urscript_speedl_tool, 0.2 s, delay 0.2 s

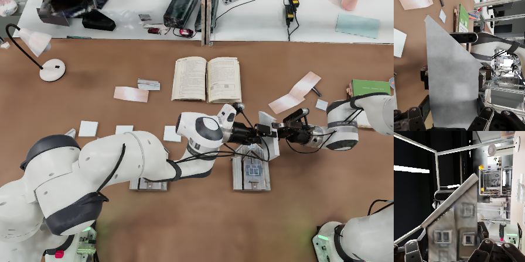R 249 889 369, -93 -37 -2, -37 93 -1, 72. L 251 891 335, 92 38 -1, 38 -92 0, 72. Camera 1129, -1 93 38, 100 1 0

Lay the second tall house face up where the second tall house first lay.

speedl(in_tool([-0.004, 0.003, 0.001, -0.01, -0.01, 0.01]), a=5) # right
rq_move(161) # right
speedl(in_tool([0.002, 0.002, -0.001, -0.01, 0.01, 0.01]), a=5) # left
rq_move(0) # left
